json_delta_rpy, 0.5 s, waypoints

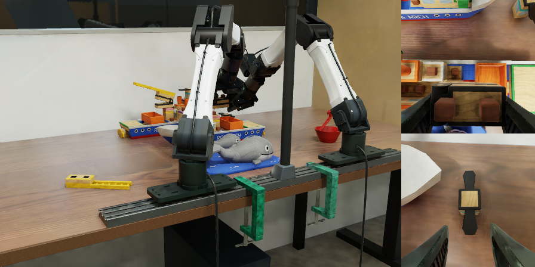R 566 -222 78, 69 7 -72, 10 -100 0, 43. L 424 -71 138, 51 -4 -86, -4 -100 2, 63. Camera -784 651 379, 86 -46 -24, -47 -88 0

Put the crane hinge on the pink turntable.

{"right": {"grip": 0.44}, "left": {"position": {"x": -1.4, "y": 4.7, "z": -10.1}, "rotation": {"roll": 1.5, "pitch": 1.4, "yaw": 0.6}, "grip": 0.53}}
